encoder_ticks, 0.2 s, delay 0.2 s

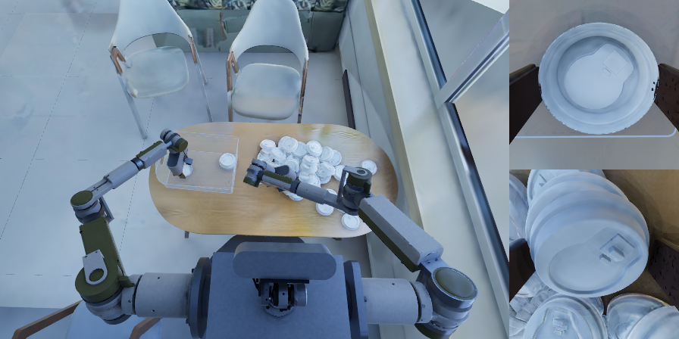R joints -32 110 -40 -135 -96 60, 496 -90 39, 9 -45 -89, -6 89 -46, 84. L joints 23 55 -68 -77 71 60, 568 401 37, 0 0 -100, -100 8 0, 79. Camera -18 35 1268, 43 2 -90, 3 -100 -1
1681,3297,1598,513,953,2731,84,2307,2674,1276,1169,2857,2727,79

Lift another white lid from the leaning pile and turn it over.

1681,3294,1595,510,952,2731,36,2308,2676,1276,1174,2857,2727,84
